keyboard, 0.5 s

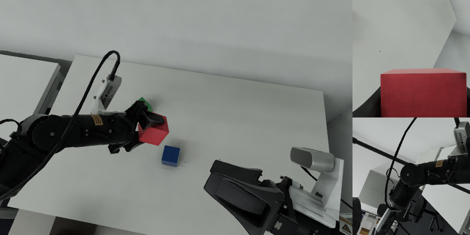R 57 300 50, -87 1 49, 21 91 36, 88. L -54 477 192, 69 66 30, 54 -74 39, 48. Camera 749, 0 91 41, 100 0 0

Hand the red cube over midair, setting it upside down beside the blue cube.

R> a3 r2 s5 i16 l9 L> d22 r101 s65 k9 e1 l25 x42
